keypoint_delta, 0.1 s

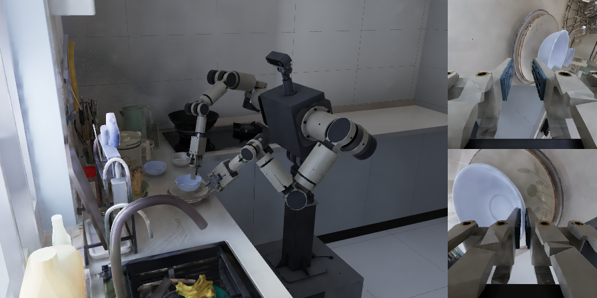R -138 741 1668, -14 94 -31, 38 34 86, 5. L -61 724 1510, -48 70 53, -53 -71 46, 24. Base. Camera 832, 0 34 94, 100 0 0

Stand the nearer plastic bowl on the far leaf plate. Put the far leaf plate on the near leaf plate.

R500506500501502506497499498 L500500500498497502502503498
